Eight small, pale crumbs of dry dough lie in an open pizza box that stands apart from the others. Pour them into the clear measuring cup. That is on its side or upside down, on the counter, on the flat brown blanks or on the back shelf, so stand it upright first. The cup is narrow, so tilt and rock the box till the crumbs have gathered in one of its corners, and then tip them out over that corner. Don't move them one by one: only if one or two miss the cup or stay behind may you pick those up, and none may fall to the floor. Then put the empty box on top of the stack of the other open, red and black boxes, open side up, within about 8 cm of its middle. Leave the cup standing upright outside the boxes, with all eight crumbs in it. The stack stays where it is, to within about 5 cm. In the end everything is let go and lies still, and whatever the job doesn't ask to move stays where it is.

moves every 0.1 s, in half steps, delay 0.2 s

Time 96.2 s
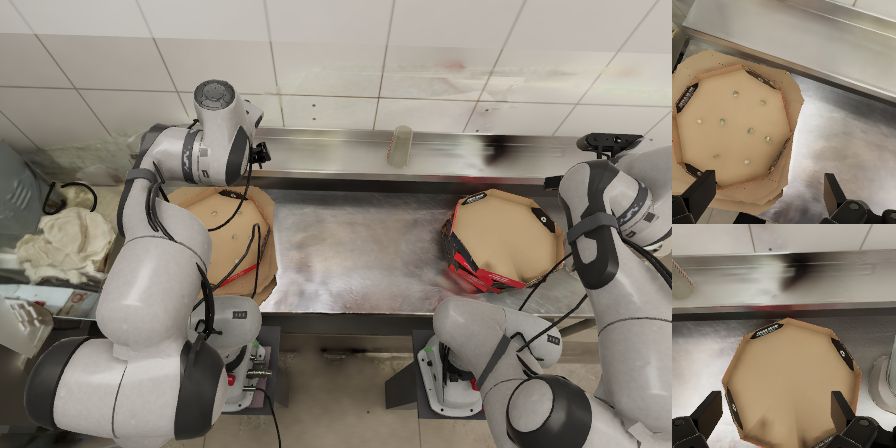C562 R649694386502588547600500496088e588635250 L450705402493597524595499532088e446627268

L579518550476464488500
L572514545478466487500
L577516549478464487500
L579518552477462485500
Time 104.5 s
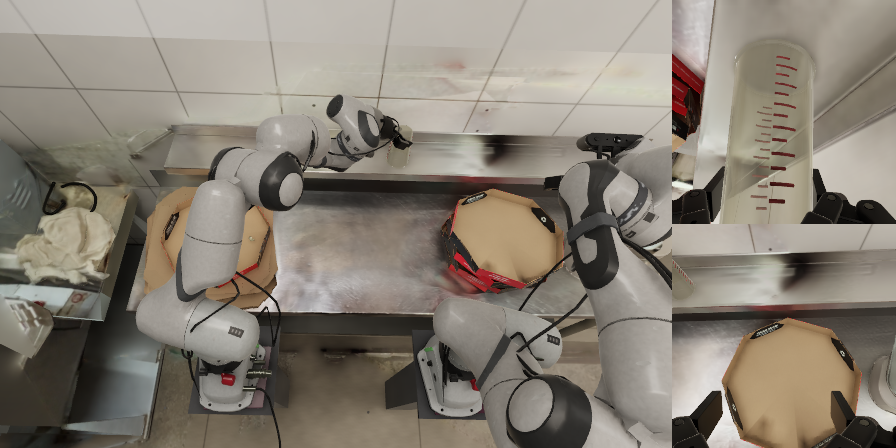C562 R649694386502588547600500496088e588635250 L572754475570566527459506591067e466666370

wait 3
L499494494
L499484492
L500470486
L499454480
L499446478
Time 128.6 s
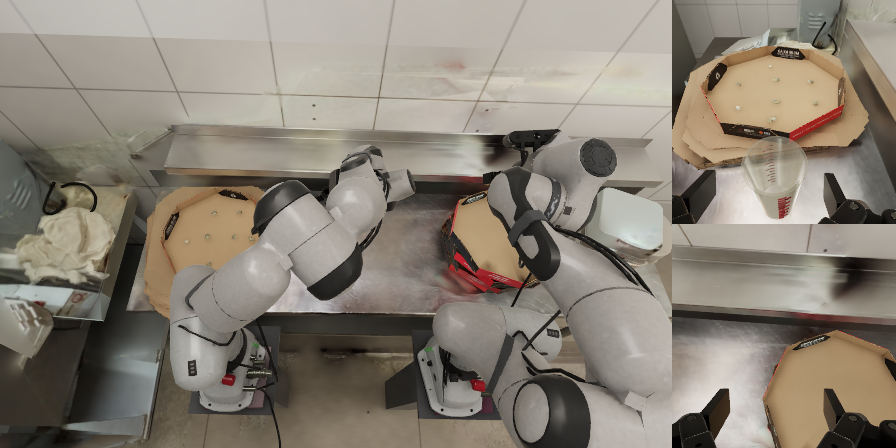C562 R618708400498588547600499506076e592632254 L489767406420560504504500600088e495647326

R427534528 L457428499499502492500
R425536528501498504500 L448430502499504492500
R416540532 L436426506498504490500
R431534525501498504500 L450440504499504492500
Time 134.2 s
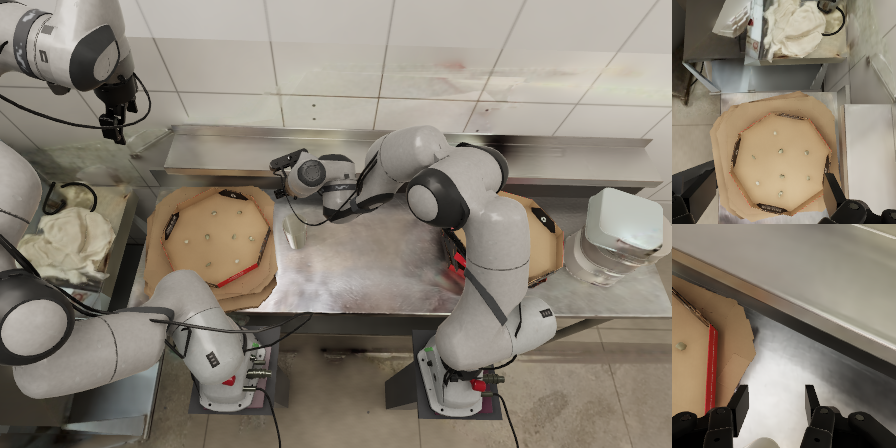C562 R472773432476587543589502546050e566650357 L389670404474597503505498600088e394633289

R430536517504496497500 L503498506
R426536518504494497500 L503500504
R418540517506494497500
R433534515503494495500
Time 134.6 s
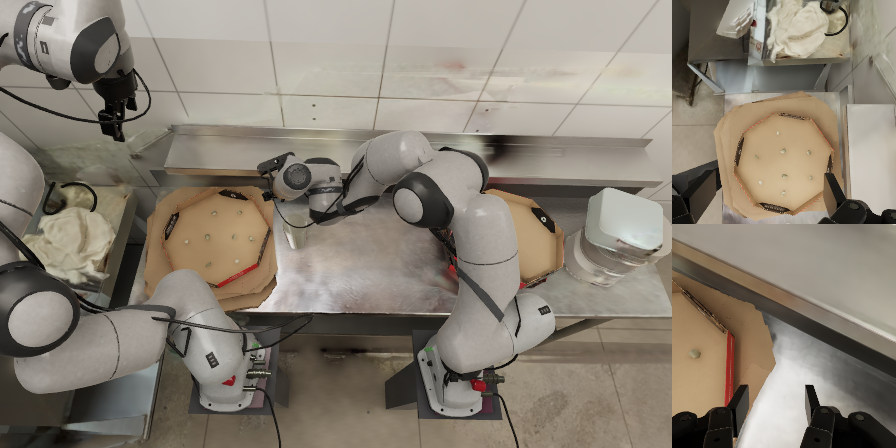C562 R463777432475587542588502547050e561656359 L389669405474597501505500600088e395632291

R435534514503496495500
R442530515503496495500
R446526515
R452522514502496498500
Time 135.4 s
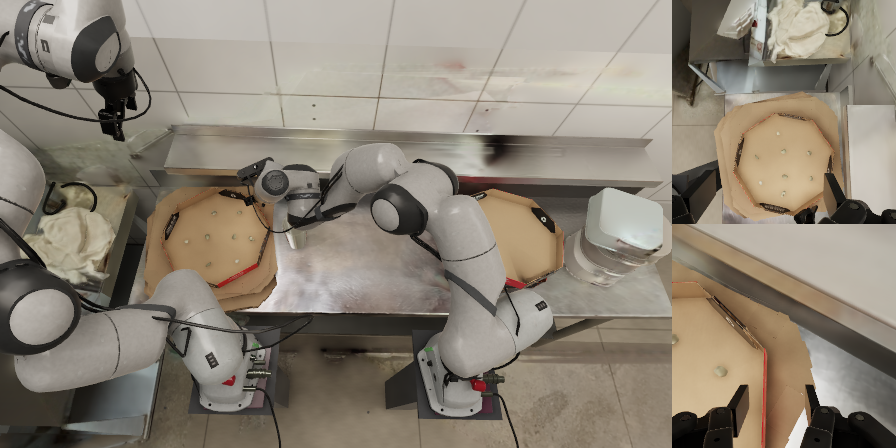C562 R445786434472586542585502552050e551670362 L389669405474597501505500600088e396631291

R477510506 L502502498
R478510503 L504502497
R478510503 L504502499
R484508503 L504502499
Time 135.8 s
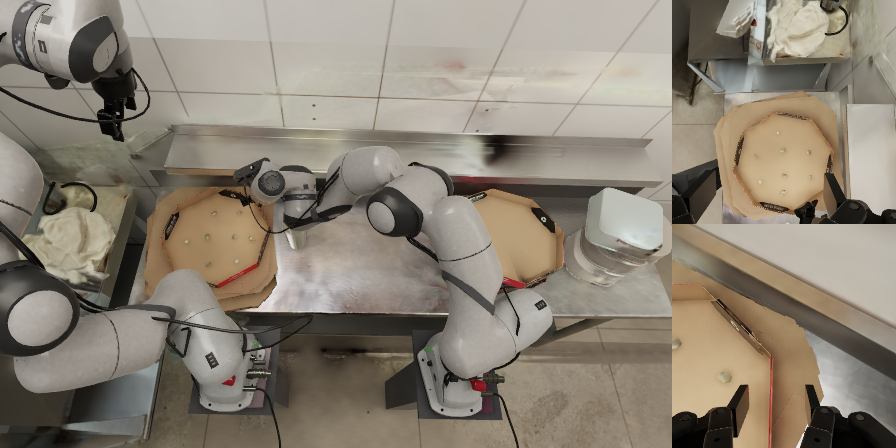C562 R442787434472586542585502553050e549673362 L389669405475597501505500600088e395632291

R488506504
R494502503
R496502503
hold
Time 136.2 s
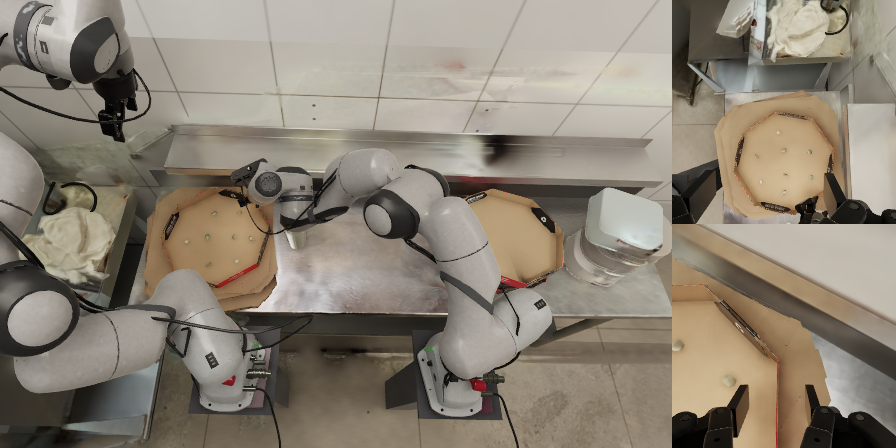C562 R440788434472586542585502553050e548675362 L390669405474597501505500600088e395632291

hold
hold
hold
hold
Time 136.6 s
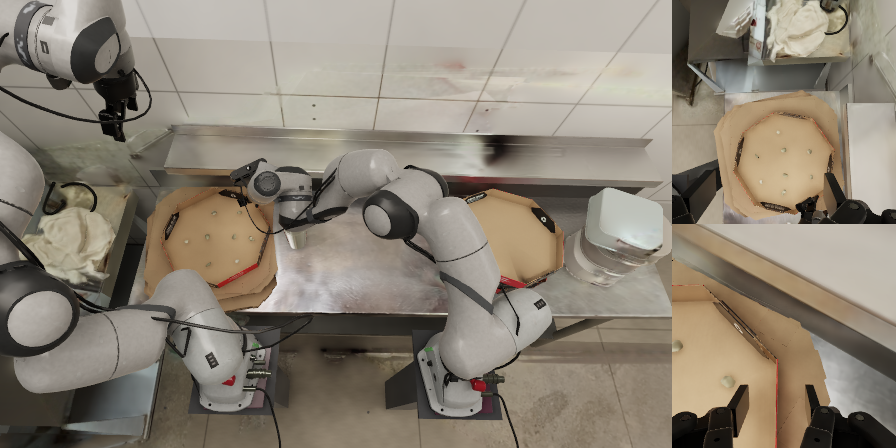C562 R440788435473586542585501553050e548676362 L390669405474597501505500600088e395632291

hold
hold
hold
R498514502
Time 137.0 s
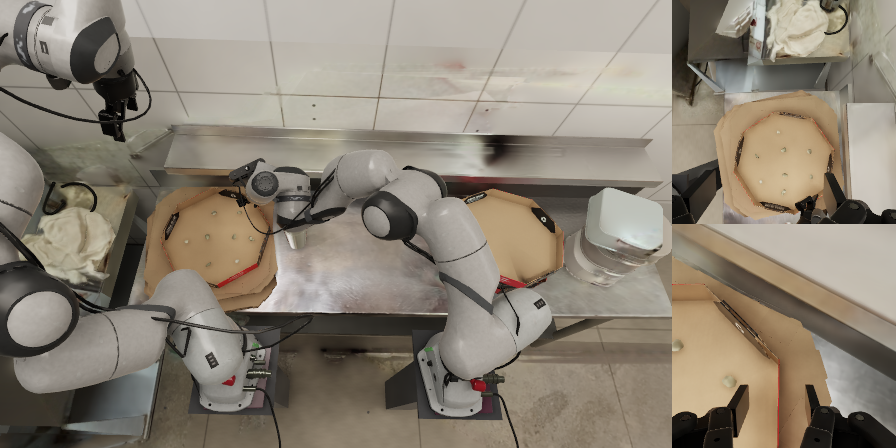C562 R440788435474587542585500553050e547676362 L390669405474597501505500600088e395632291

R497530505
R493558505500500500490
R489580508502500500490
R487568506502500502493
R485562506503500504493
R483552507503500506493
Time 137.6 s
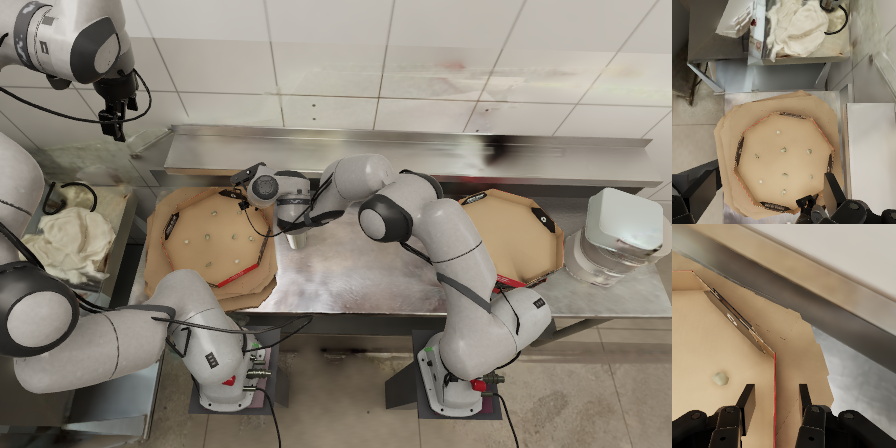C562 R440796435475587542585499552040e545681362 L390669405474597501505500600088e395632291

R485536508503500506491
R487526508503500506500
R489512508503500506500
R491502506503500506500
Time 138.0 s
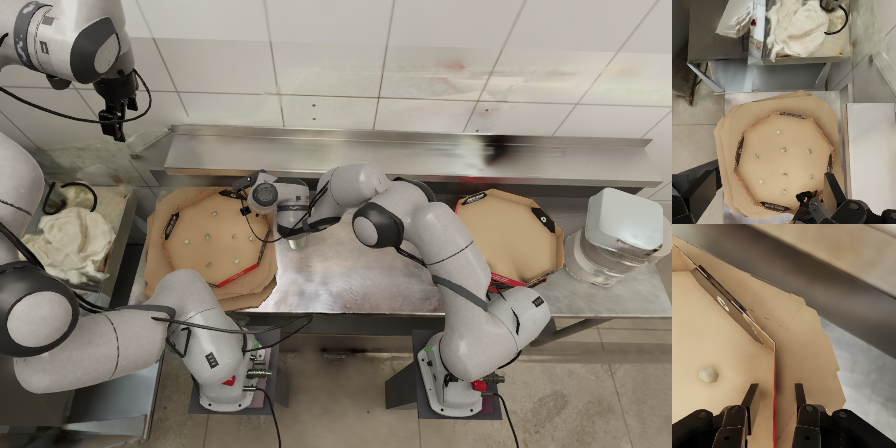C562 R440804435476588542585499552032e543688362 L390669405474597501505500600088e395632291

R493498505
R492496503
R494496503503500506469
R494498501503500504469
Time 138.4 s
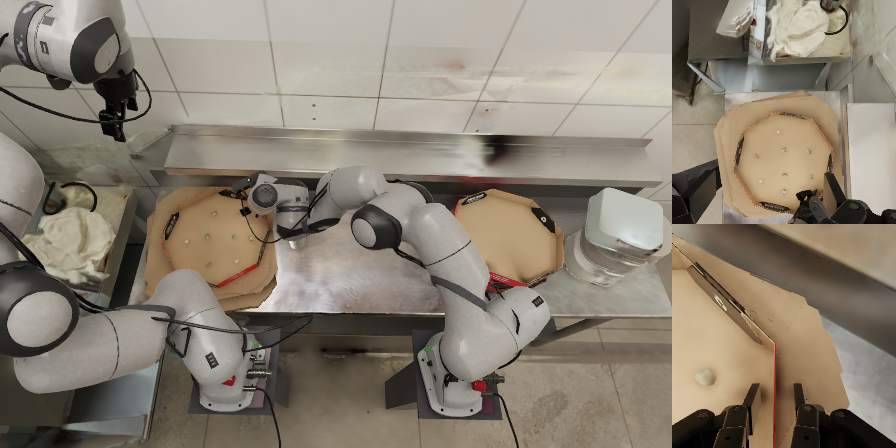C562 R439806435476587542585499552031e543690362 L390669405474597501505500600088e395632291

R496500501503500504472
R498500500500500502482
R498498500500500502492
hold
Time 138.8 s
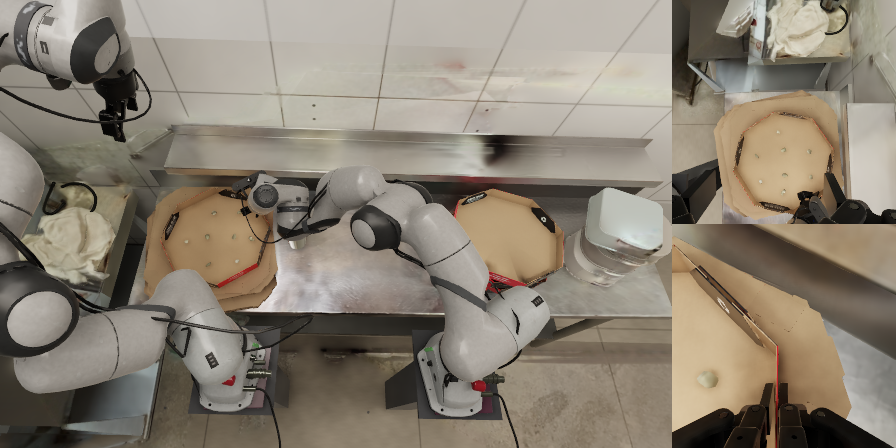C562 R438805435474587542585500553006e542690362 L390669405474597501505500600088e395632291

hold
hold
hold
hold
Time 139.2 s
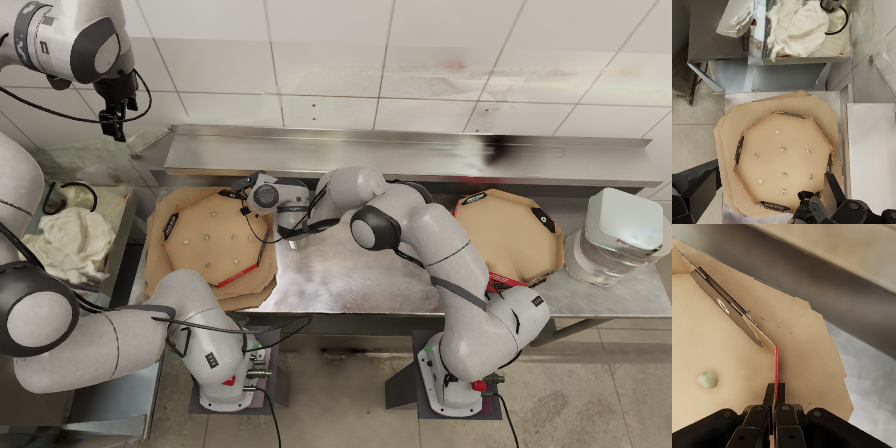C562 R438805435474587542585500553004e542690362 L390669405474597501505500600088e395632291

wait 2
R502490502
R502478502
R502456502
R502436500
R504428499
R507428495
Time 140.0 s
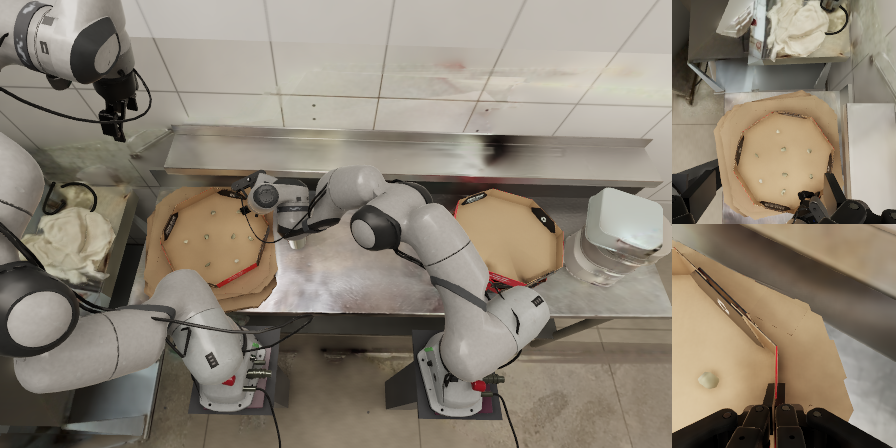C562 R438804436473586543585500553004e542689362 L390669405474597501505500600088e395632291

R514446488
R517464481495500495496
R519478479495500495496
R517486479493500495496
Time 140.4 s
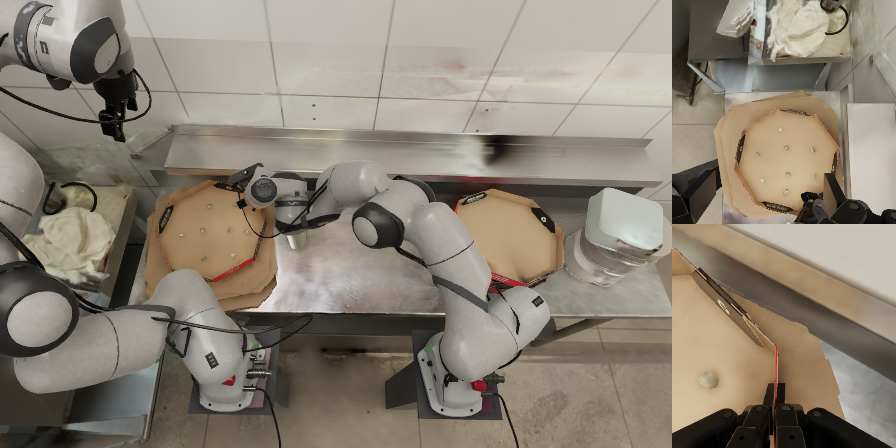C562 R436796438472585545585500552003e543686362 L390669405474597501505500600088e395632291

R517486481493500497496
R516484483495500497496
R514484486495500497496
R512490486
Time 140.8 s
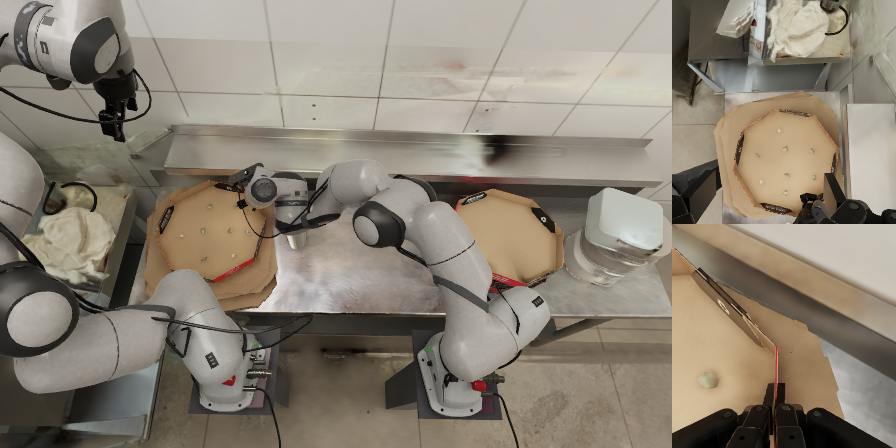C562 R437796437473585544585500552003e543684362 L390669405474597501505500600088e395632291

R508496487
R503502491
R501506496
R498506502
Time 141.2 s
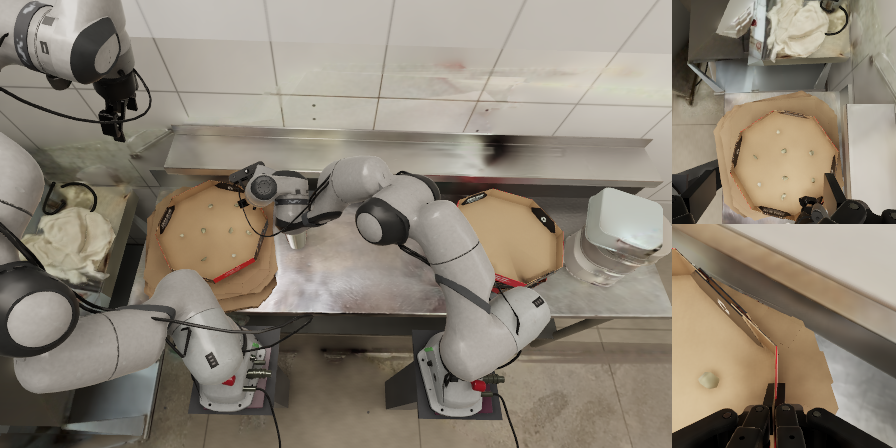C562 R438793436474586543585500552003e544681362 L390669405474597501505500600088e395632291

R497504505
R495502505
R495502505
R493502505
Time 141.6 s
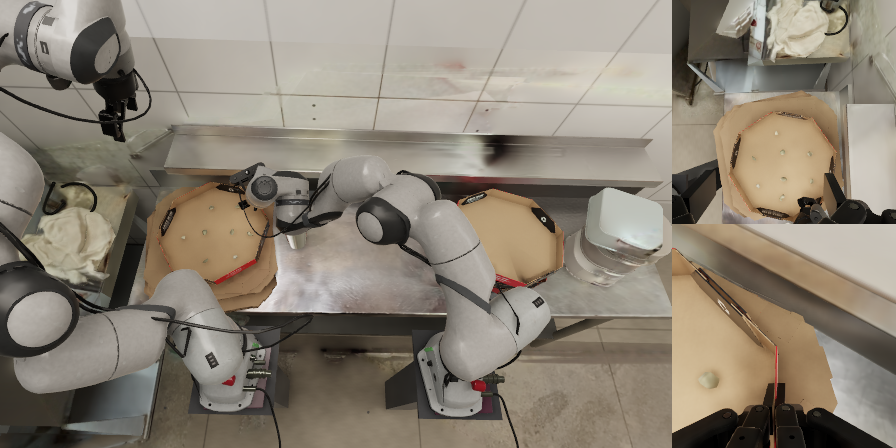C562 R439794435474587543585499553003e545680362 L390669405474597501505500600088e395632291

R493502505
R493502505
R493502505
R499496496496502499496
R504490487491506495496
R519476467482512489496
R532460448475518484496
R548444432468522479496
R560432418462524476496
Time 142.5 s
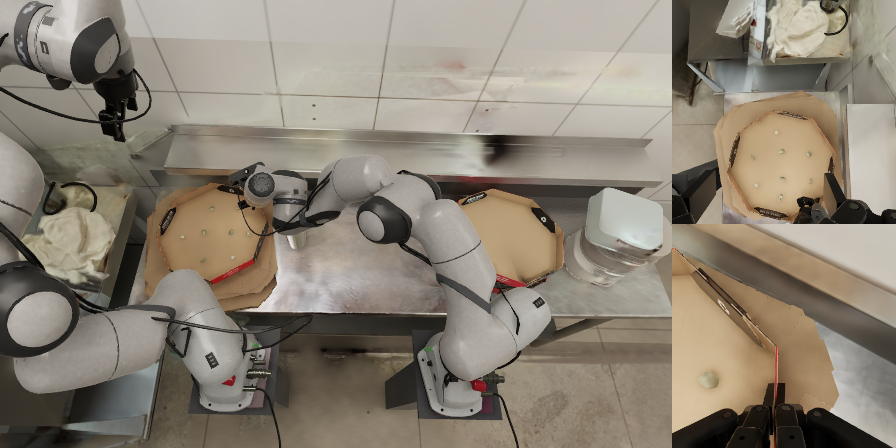C562 R439793433478590538587501549003e545679362 L390669405474597501505500600088e395632291

R571428412460524476496
R577426413458524476496
R582428420460526478496
R584428428460528480496
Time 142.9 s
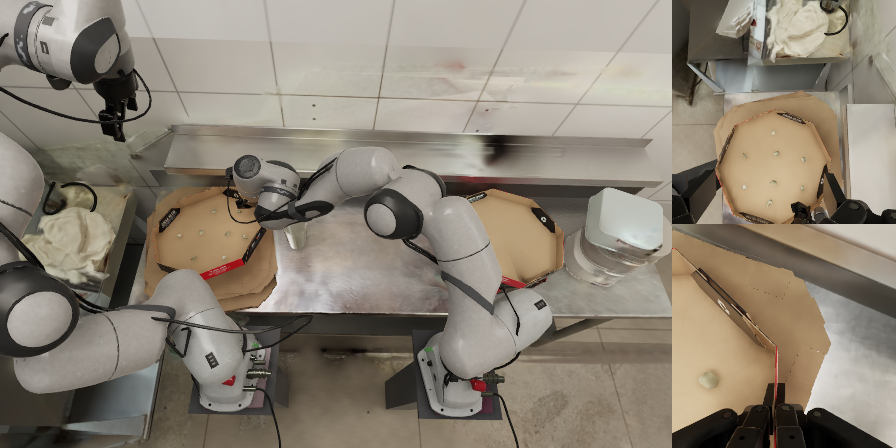C562 R444785423491597522593500538003e548672361 L390669405474597501505500600088e395632291

R585428434463528484496
R583426438465530485496
R584426440468530487496
R584426440468532487496
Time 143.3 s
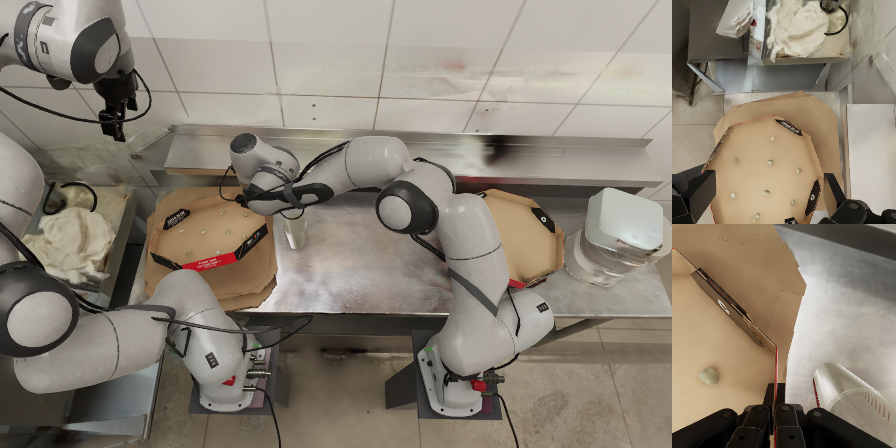C562 R452776413500600503597499526003e551666360 L390669405474597501505500600088e395632291

R582426440468532487496
R582426440468534487496
R582426440466536489496
R580426441464536490496
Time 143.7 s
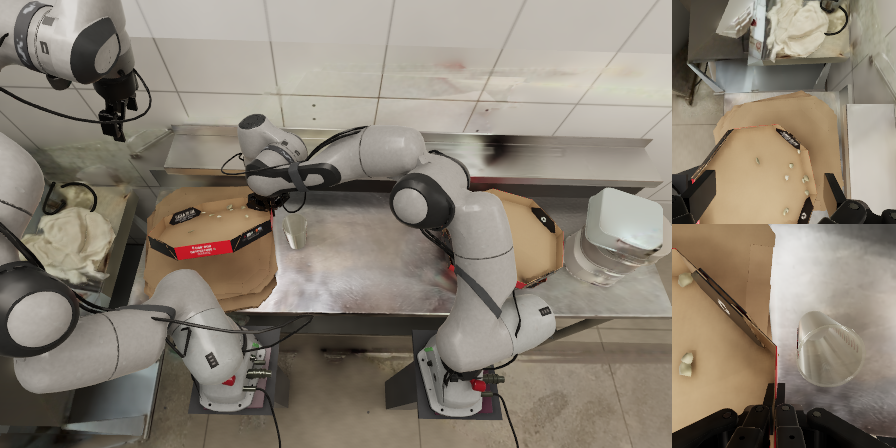C562 R461766405504599483599499514003e557659360 L390669405474597501505500600088e395632291

R580434443465532495496
R580442445466530501496
R581464447474524512496
R583484448479518522496
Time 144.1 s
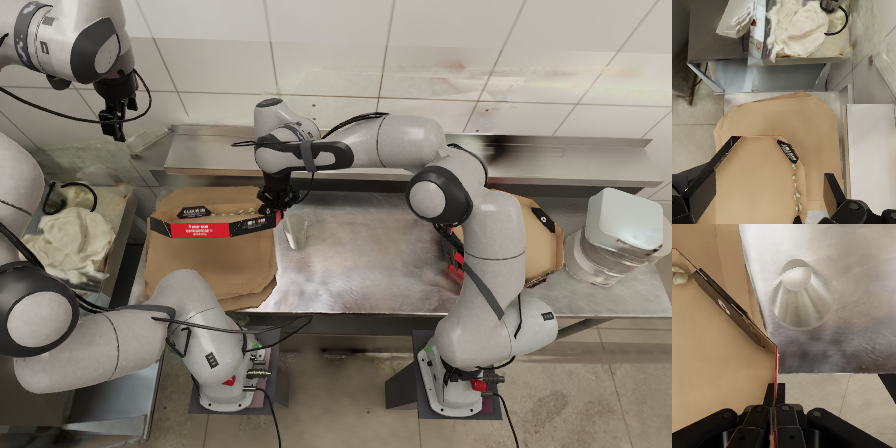C562 R470754396500592460600499498003e566653360 L390669405474597501505500600088e395632291

R584508452487512530496
R584528452493512533496
R585542452498512537496
R585550450502512538496
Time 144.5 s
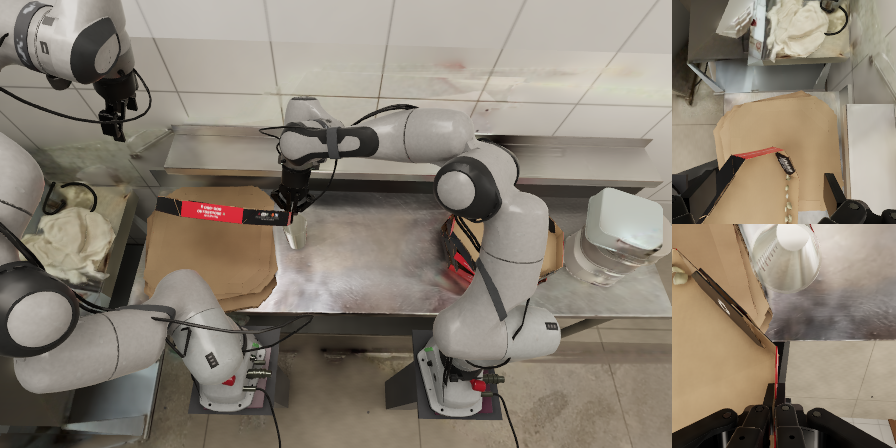C562 R478751389484584448599512489003e578647359 L390669405474597501505500600088e395632291

R585554450508512537496
R584556452514512536496
R582556453520514535496
R580556455521514533496
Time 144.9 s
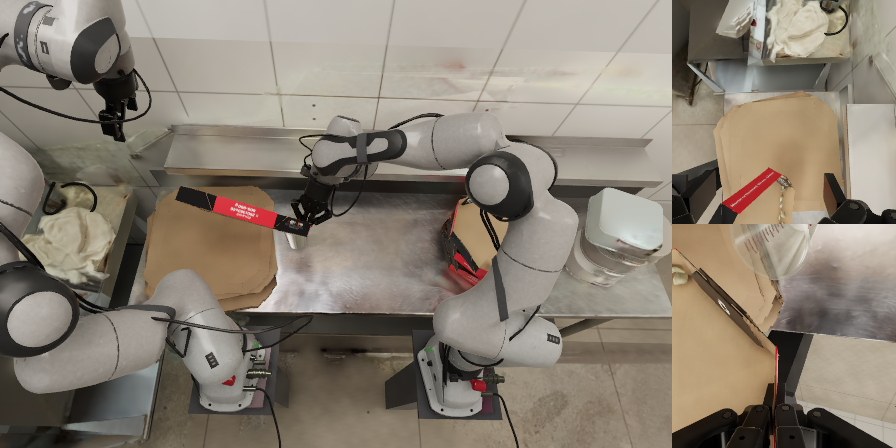C562 R486756384465577446594532484003e590643357 L390669405474597501505500600088e395632291

R576556457525514530496
R571554464525512530496
R549538474520508521496
R533534480518508523496
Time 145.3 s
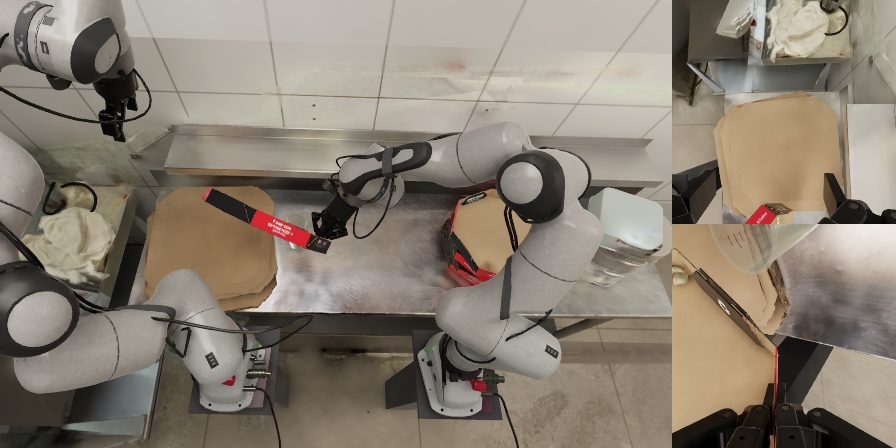C562 R496765377444570456582554481003e604640353 L390669405474597501505500600088e395632291

R517530489518508523496
R509528494516508524496
R507524493514508524496
R504520497512508522496
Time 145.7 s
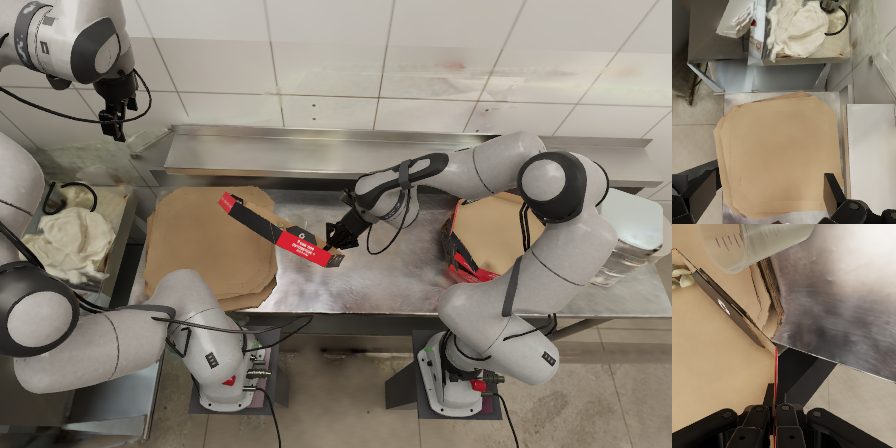C562 R503771375437569464577562484003e612642353 L390669405474597501505500600088e395632291

R502514498511508520496
R500510500509508519496
R498508500509506517496
R498508500508506515496
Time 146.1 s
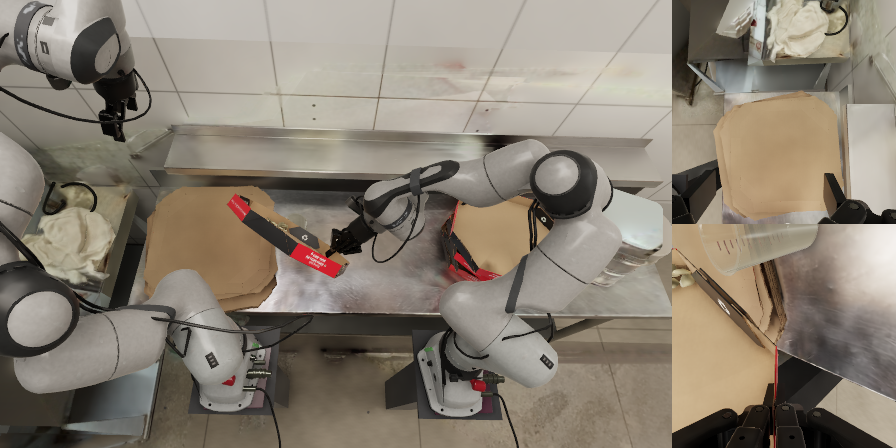C562 R505775373429564471569571487003e622651357 L390669405474597501505500600088e395632291

R500510500508506515496
R500508500506504511496
R500504500503504508496
hold
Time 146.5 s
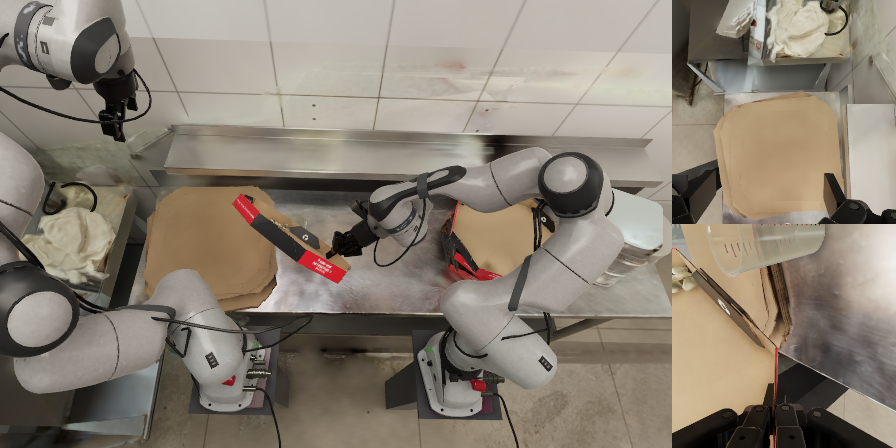C562 R505777373425561474565575489003e628657358 L390669405474597501505500600088e395632291

hold
hold
hold
hold
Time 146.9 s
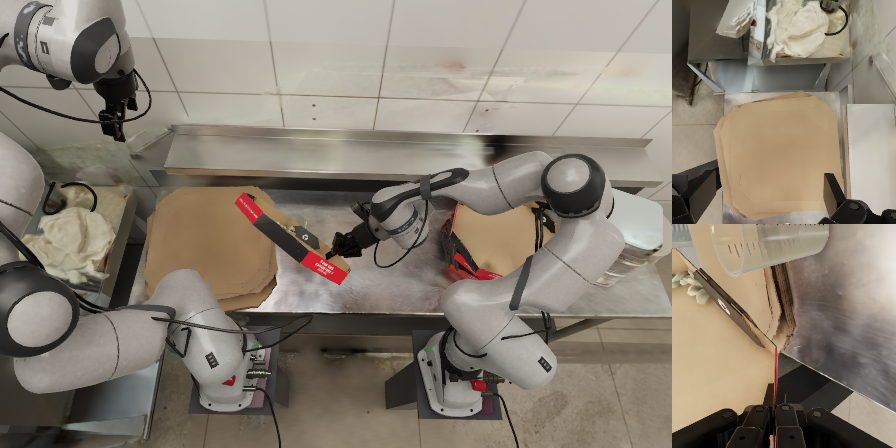C562 R505777373423559475563577489003e631660359 L390669405474597501505500600088e395632291

hold
hold
hold
hold
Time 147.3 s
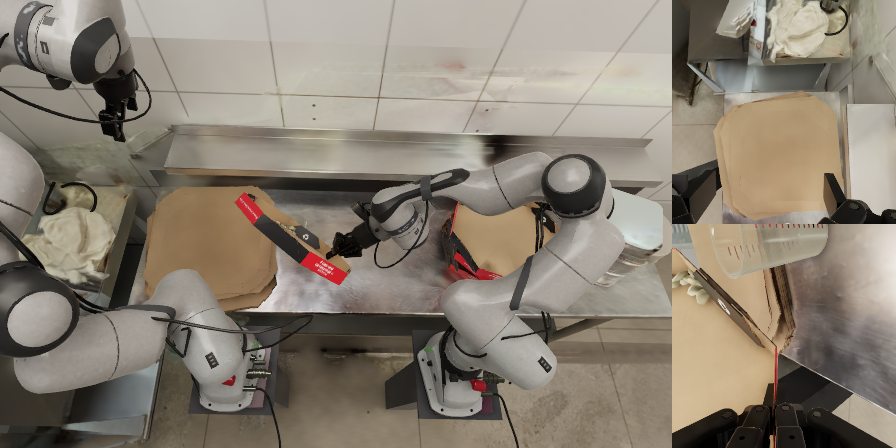C562 R505777373423559476562577489003e632661359 L390669405474597501505500600088e395632291

hold
hold
hold
R498500498496500501496
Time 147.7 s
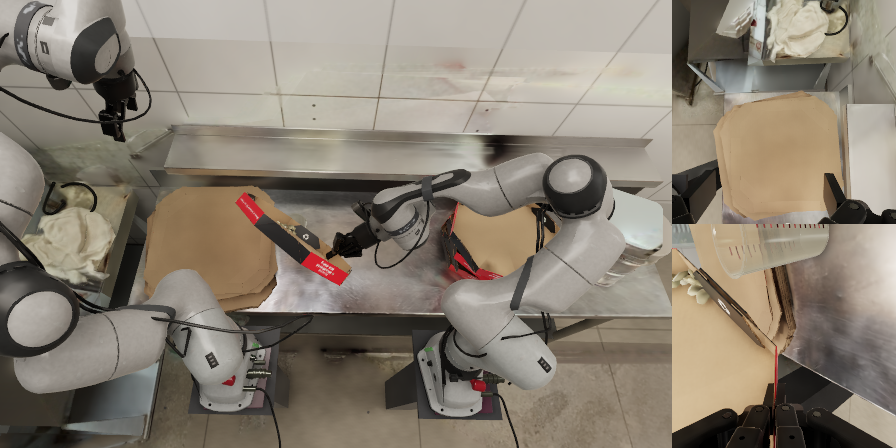C562 R505777373423559476562578489003e632661359 L390669405474597501505500600088e395632291

R496500499490502504496
R493498495479502509496
R489496492470504515496
R487490494460506516496
R484486501453508520496
R482476503450508516496
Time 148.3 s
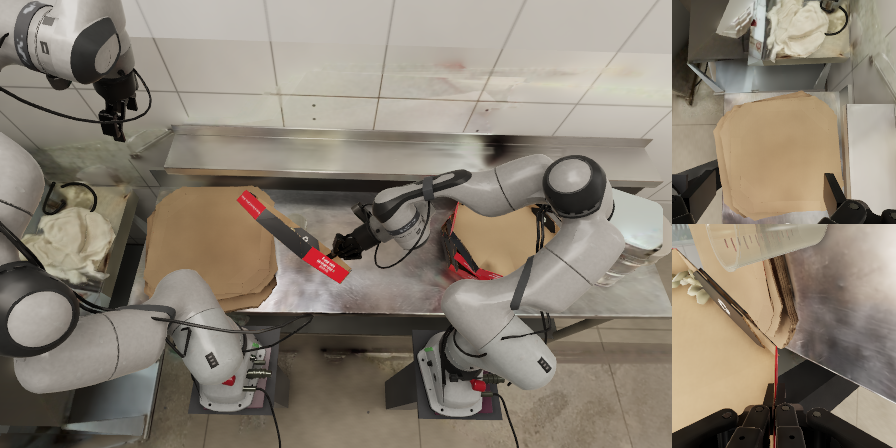C562 R505777371421555472560578483003e633663359 L390669405474597501505500600088e395632291

R481470507447508510496
R482460511446506507496
R484456513448504502496
R484456517449502498496
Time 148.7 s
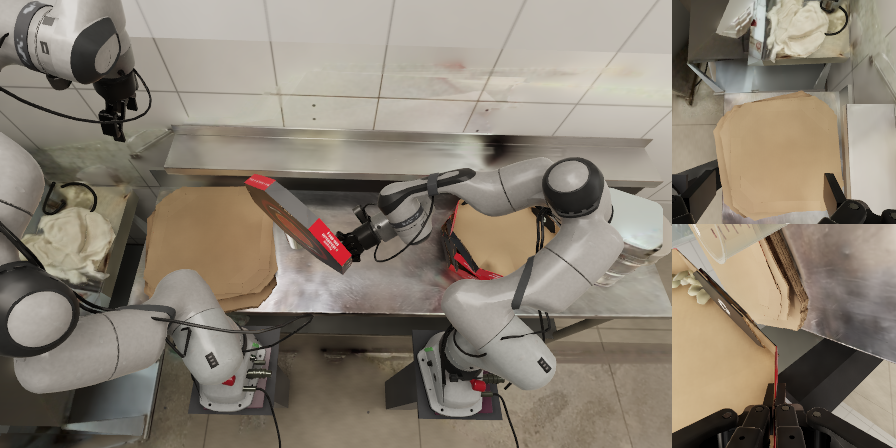C562 R503775369417542464554576463003e636667360 L390669405474597501505500600088e395632291

R485456519450500494496
R487456522452498491496
R490456526454496491496
R495460529456494493496
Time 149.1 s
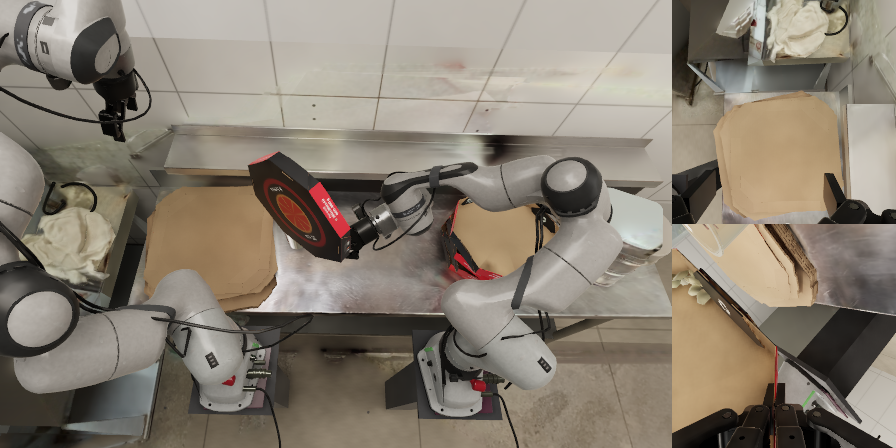C562 R502768370415531456552565444003e635668361 L390669405474597501505500600088e395632291

R497464531459494494496
R499472531463494498496
R501478530466494503496
R500482528471496507496
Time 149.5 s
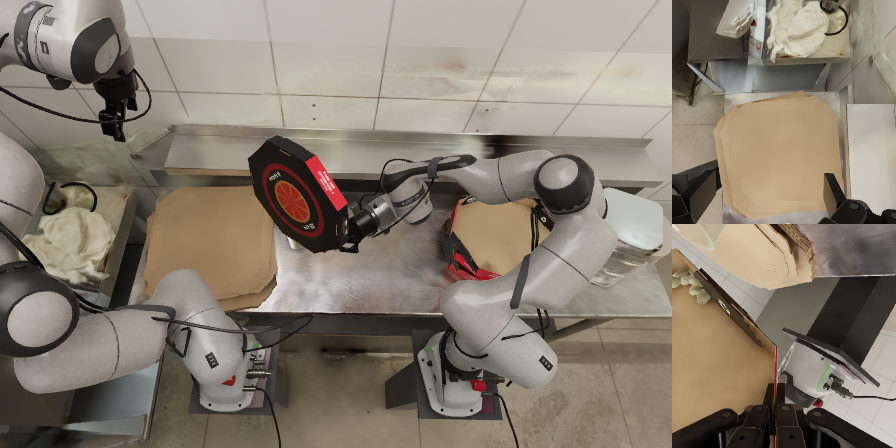C562 R501763373417523449555551433003e632667362 L390669405474597501505500600088e395632291

R498486529473498510496
R496488527478500512496
R494490525478500514496
R494492523480500515496
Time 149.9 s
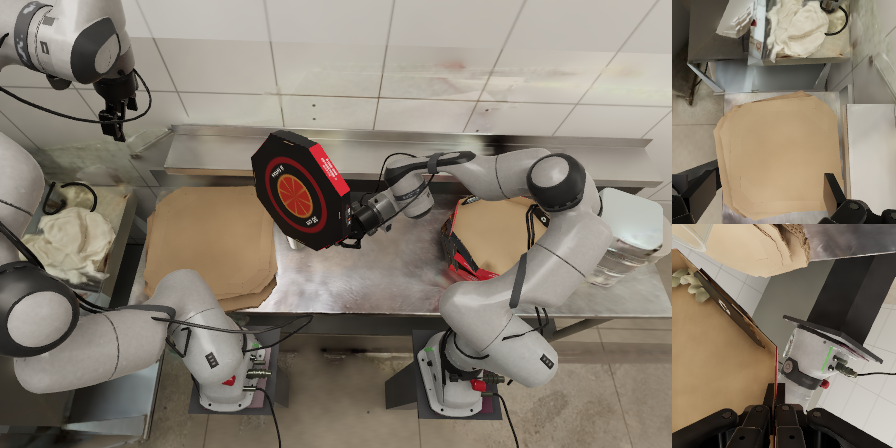C562 R503762375418516445556543429003e631669364 L390669405474597501505500600088e395632291

R494492523480500515496
R494492523480500515496
R496494525480500515496
R498494527480500517496
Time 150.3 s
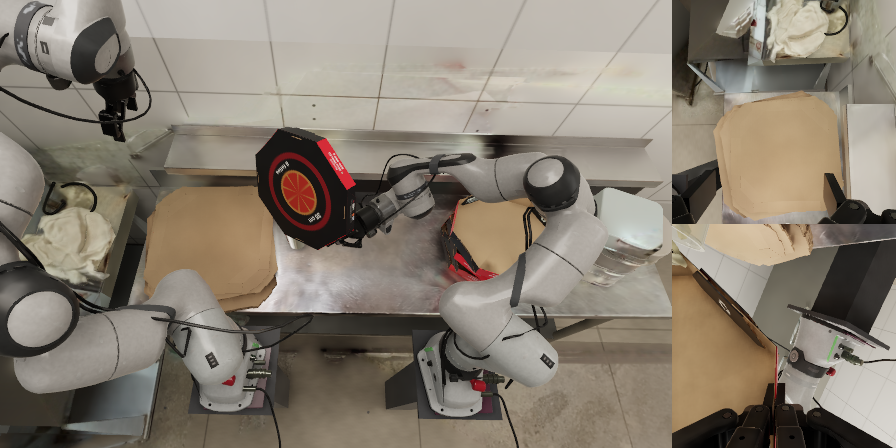C562 R504762376417506444553540425003e632675366 L390669405474597501505500600088e395632291

R500496528479500520496
R502496528477500520496
R503498530477500520496
R500498526480500517496
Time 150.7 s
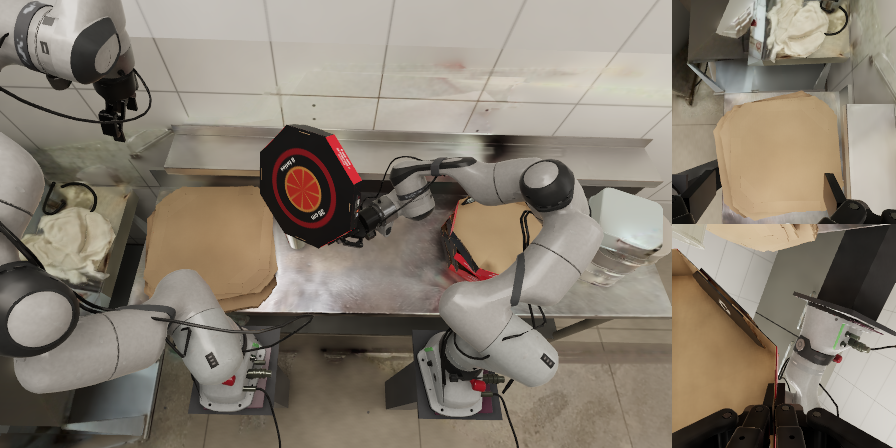C562 R505762378417496444550537422003e633681367 L390669405474597501505500600088e395632291

R500496528480498517496
R502496528479498518496
R500496524484498515496
R500498522488498512496
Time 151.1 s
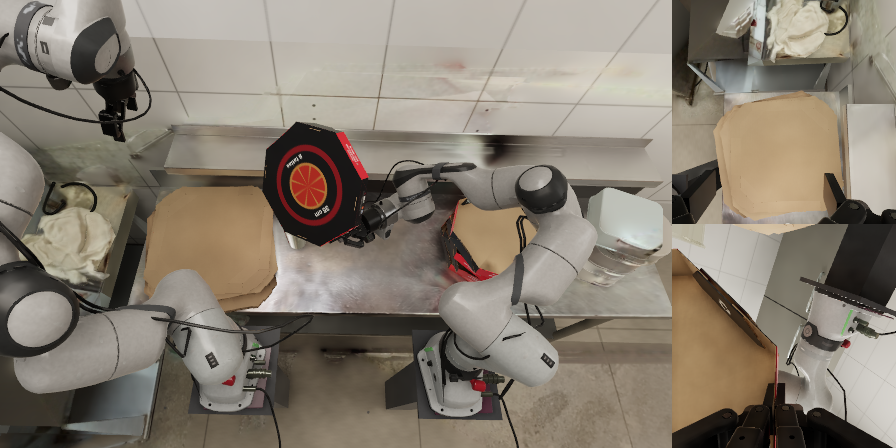C562 R507763380418485445547534419003e634689368 L390669405474597501505500600088e395632291

R499496518489498510496
R499494516491498508496
R498494512493498505496
R498494512494498503496
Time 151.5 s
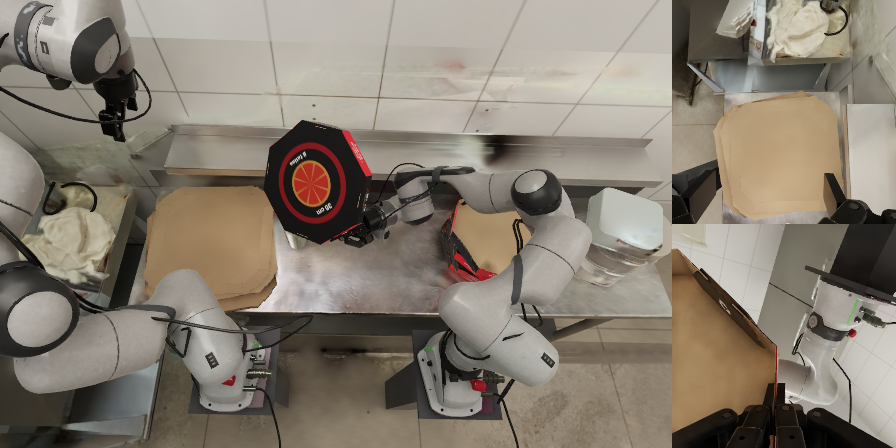C562 R507763381418478447546532417003e634694369 L390669405474597501505500600088e395632291

R498494511
R498494511
R496494511
R495496507
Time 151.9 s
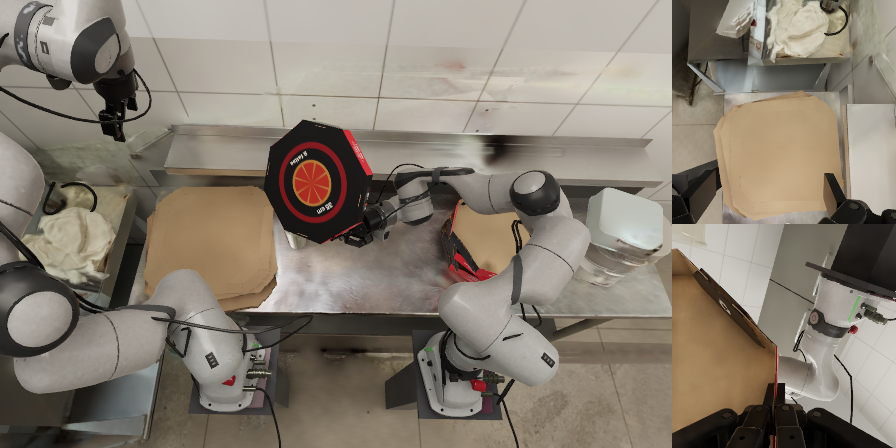C562 R508763382419476447546531417003e634696369 L390669405474597501505500600088e395632291

R497498505
hold
R504498499
R506498497
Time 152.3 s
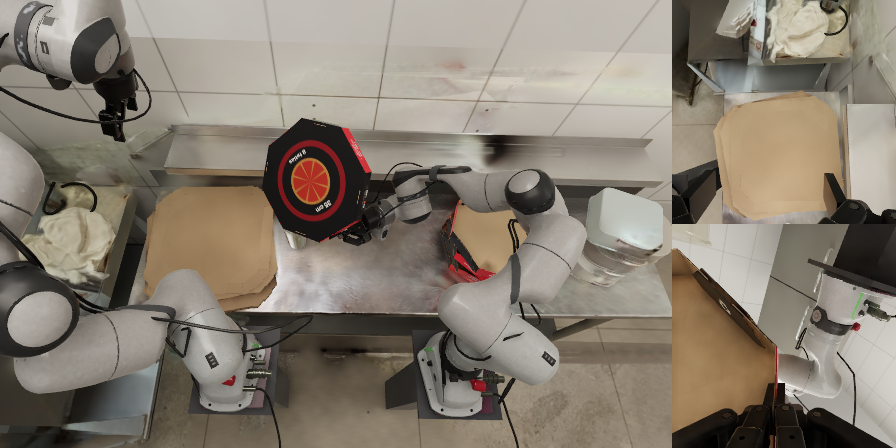C562 R506762383419474447546531416003e632696371 L390669405474597501505500600088e395632291

R506498497
R504498497
R504498497
R501498496
R501498496
